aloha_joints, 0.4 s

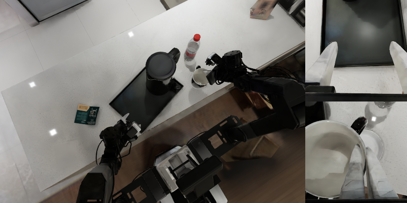R joints -8 95 -37 -5 12 -16, 334 -347 149, 61 13 -78, 21 -98 0, 7. L joints -32 109 -29 -42 -20 46, 308 86 127, 44 -68 -59, -89 -24 -38, 76. Camera 174 56 955, 20 -12 -97, -51 -86 0
[-0.556, 1.897, -0.514, -0.731, -0.357, 0.801, 0.75, -0.133, 1.650, -0.649, -0.096, 0.217, -0.282, 0.07]

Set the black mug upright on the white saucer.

[-0.395, 1.854, -0.437, -0.744, -0.391, 0.964, 0.69, -0.266, 1.751, -0.691, -0.128, 0.294, -0.377, 0.00]
